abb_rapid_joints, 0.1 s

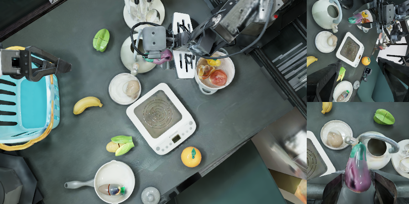R joints 9 -13 39 -32 49 59, 27 -135 127, 34 36 -87, 84 -52 12, 37. L joints 30 -14 15 -40 60 -7, 79 79 301, -25 -70 -67, -58 -44 69, 62. Camera -125 3 703, 11 -8 -99, -58 -82 0
T_ROB_R: MoveAbsJ [9.1,-13.4,39.0,-32.2,49.2,58.6], vmax, fine, tool0;
T_ROB_R: g_MoveTo 37.1;
T_ROB_L: MoveAbsJ [29.8,-13.9,14.7,-40.4,60.2,-6.8], vmax, fine, tool0;
T_ROB_L: g_MoveTo 62.0;

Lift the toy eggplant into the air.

T_ROB_R: MoveAbsJ [11.2,-10.7,33.6,-42.1,49.3,63.8], vmax, fine, tool0;
T_ROB_R: g_MoveTo 0.0;
